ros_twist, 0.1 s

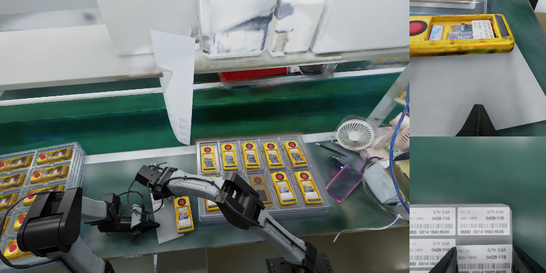R 333 138 26, 44 11 -89, 23 -97 -1, 43. L 192 176 14, 2 -90 -44, -100 -4 3, 0. Camera -104 -10 847, 65 -4 -76, -9 -100 -3

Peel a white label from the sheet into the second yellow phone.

right_twist: {linear: {x: 0.008, y: -0.033, z: 0.089}, angular: {x: -0.01, y: -0.14, z: 0.00}}
right_gripper: {position: 0.039}
left_twist: {linear: {x: 0.000, y: -0.006, z: 0.000}, angular: {x: 0.00, y: -0.03, z: -0.02}}
left_gripper: {position: 0.000}
